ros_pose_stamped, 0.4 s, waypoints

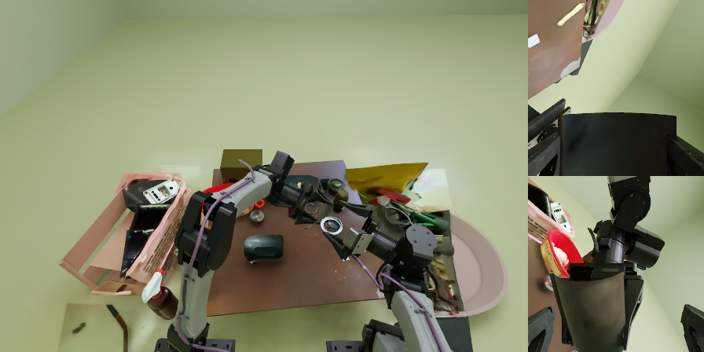R 254 -141 267, 61 79 2, 45 -37 81, 89. L 329 -126 198, -26 -89 -38, 33 -45 83, 68. Camera -122 32 818, 70 2 -72, 1 -100 -1
right_pose: {position: {x: 0.2544, y: -0.1407, z: 0.2669}, orientation: {x: 0.419, y: 0.563, z: 0.712, w: 0.012}}
right_gripper: {position: 0.0891}
left_pose: {position: {x: 0.3291, y: -0.1260, z: 0.1978}, orientation: {x: 0.826, y: 0.071, z: -0.204, w: 0.520}}
left_gripper: {position: 0.0678}

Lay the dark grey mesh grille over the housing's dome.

right_pose: {position: {x: 0.2544, y: -0.1407, z: 0.2669}, orientation: {x: 0.418, y: 0.563, z: 0.712, w: 0.012}}
right_gripper: {position: 0.0896}
left_pose: {position: {x: 0.3339, y: -0.1241, z: 0.2297}, orientation: {x: 0.796, y: 0.127, z: -0.226, w: 0.547}}
left_gripper: {position: 0.0629}
